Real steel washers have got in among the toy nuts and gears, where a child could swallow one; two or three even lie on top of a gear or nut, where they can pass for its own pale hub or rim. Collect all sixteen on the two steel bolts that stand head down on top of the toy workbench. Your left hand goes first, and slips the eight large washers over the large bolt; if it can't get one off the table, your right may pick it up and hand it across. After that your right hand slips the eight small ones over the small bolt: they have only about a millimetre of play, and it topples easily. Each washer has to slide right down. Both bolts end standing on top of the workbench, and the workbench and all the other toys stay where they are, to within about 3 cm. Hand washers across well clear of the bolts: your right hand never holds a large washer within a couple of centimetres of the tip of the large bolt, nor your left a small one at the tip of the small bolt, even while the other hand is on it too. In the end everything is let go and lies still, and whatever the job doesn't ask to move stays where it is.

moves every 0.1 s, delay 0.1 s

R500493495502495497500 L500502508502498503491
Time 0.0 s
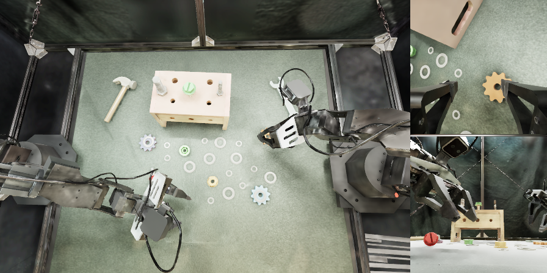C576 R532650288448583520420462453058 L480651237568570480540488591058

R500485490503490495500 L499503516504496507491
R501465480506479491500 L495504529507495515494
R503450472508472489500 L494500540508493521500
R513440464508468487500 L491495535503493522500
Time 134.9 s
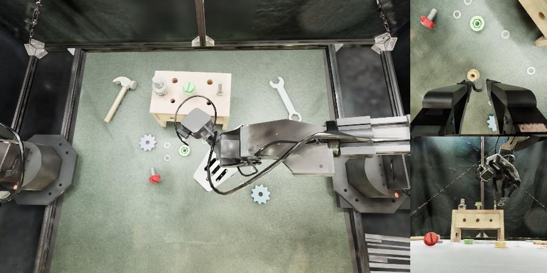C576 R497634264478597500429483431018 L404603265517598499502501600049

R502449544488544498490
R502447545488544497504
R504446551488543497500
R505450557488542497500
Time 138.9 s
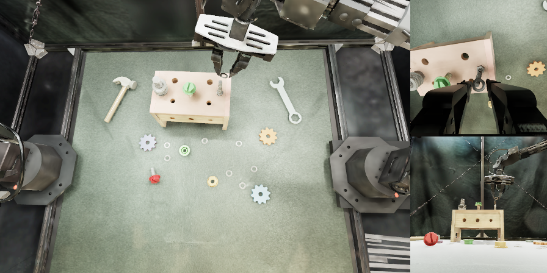C576 R502614314484598492404486524018 L404603265517598499502501600049

R497506497499499499504
R498505498
R499503499
R500500499500500500490
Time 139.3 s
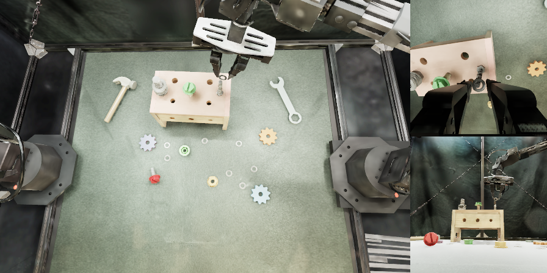C576 R501616313485598492404487523018 L404603265517598499502501600049

R500500499
R500500499500500500504
R500500500
hold
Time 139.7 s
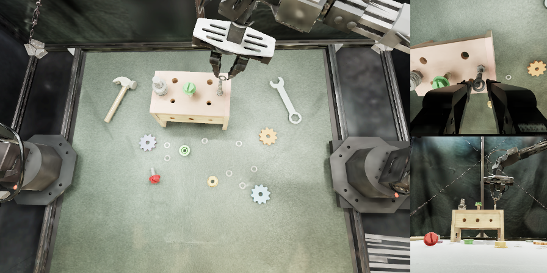C576 R501616313485598492404487523018 L404603265517598499502501600049

R499502500500500500490
R498503499
R497503499500499500504
R497503497
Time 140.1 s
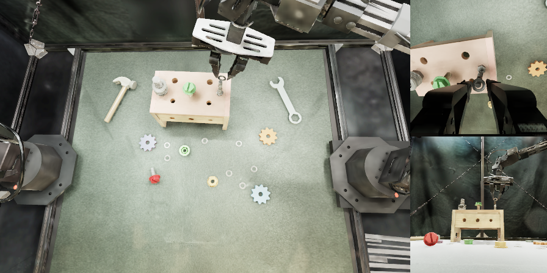C576 R501616313485598492404487523018 L404603265517598499502501600049

R498502498
R498501497500499500490
R498502498
R498502497500499499504
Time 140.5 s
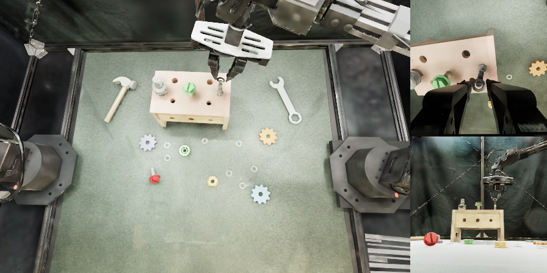C576 R500616312485598491403487522018 L404603265517598499502501600049

R498502497
R499502498501499499500
R499501499504498498490
R500501499506497497490
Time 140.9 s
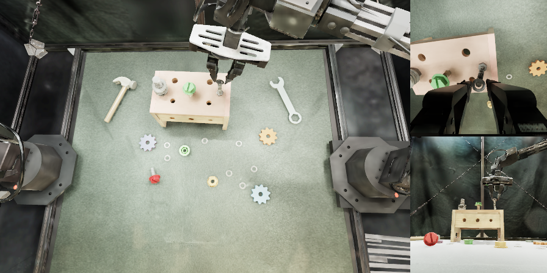C576 R500617311486599492403488521018 L404603265517598499502501600049

R500500500507495497504
R499500499508495496500
R500500501510495496500
R500501501511494495490
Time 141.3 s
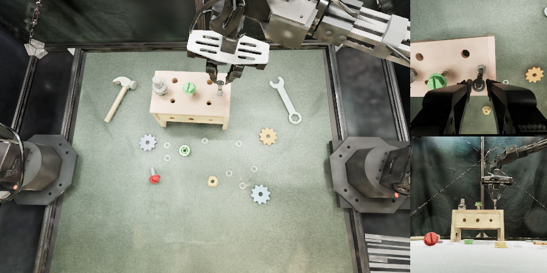C576 R500618311491600501401491514018 L404603265517598499502501600049

R499500501511494495490
R500501501510494494504
R501502502509495494500
R501503503508496495500
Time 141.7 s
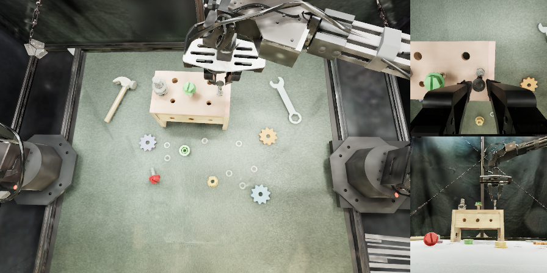C576 R500618311497599511400496506018 L404603265517598499502501600049

R500504504507497495490
R501505504506497495490
R500507503504498496504
R500506503503499497500
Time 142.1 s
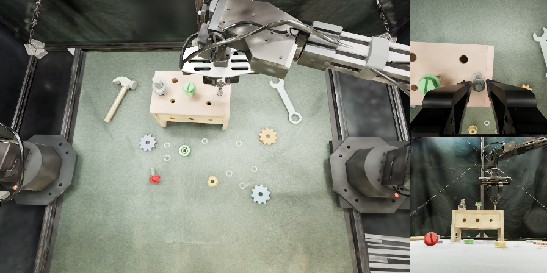C576 R500620311502598518400502502018 L404603265517598499502501600049

R500508502502499496500
R501506502502499497490
R500505501502499498490
R500505502502500498504
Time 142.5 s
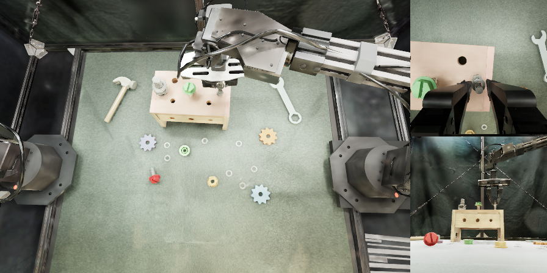C576 R500623311505598520400505500018 L404603265517598499502501600049

R500508501501499497500
R501506501501499497500
R501503502501500498490
hold
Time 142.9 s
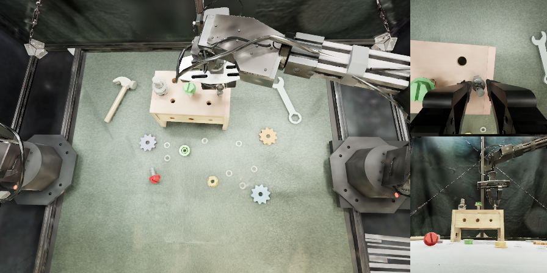C576 R500625311507598520400508500018 L404603265517598499502501600049

R501499502501500499504
R501498502
R500498502
R499498501501500501490
